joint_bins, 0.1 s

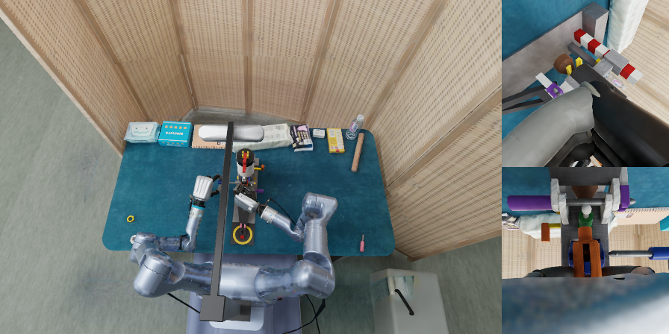R joints 77 -99 155 90 -69 -91 -281, 406 0 197, 91 3 -42, -2 100 3, 27, tips -9 103 116, -23 123 146, -29 85 92, -45 83 82, -60 78 70. L joints -29 -114 -13 -67 89 88 14, 424 108 177, 50 -71 -50, 70 -1 71, 14, tips -3 96 109, 16 109 141, 19 65 66, 34 65 59, 50 71 53. Camera -83 -48 1322, 46 2 -89, 5 -100 0

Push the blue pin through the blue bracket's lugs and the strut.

128 128 128 125 128 129 130 0 128 128 128 128 128 128 128 128 128 128 128 128 128 128 128 128 128 128 128 128 128 128 0 128 128 128 128 128 128 128 128 128 128 128 128 128 128 128
